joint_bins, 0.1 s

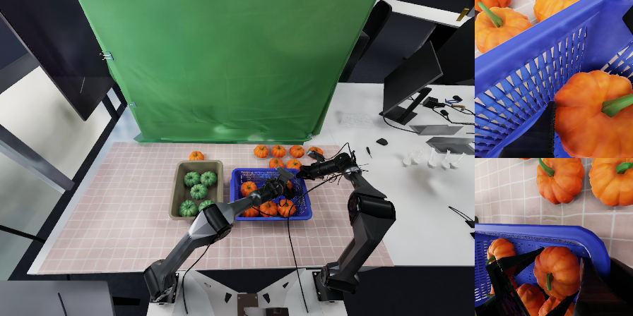R joints -14 113 -82 40 62 -29, 427 -272 92, 25 51 -82, 1 -85 -53, 18. L joints -54 137 -113 16 28 -26, 390 -195 51, 50 -47 -73, -64 -76 5, 77. Camera -68 57 852, 62 -3 -78, -1 -100 3

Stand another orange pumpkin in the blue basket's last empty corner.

128 128 128 128 128 128 34 128 129 127 128 128 127 187
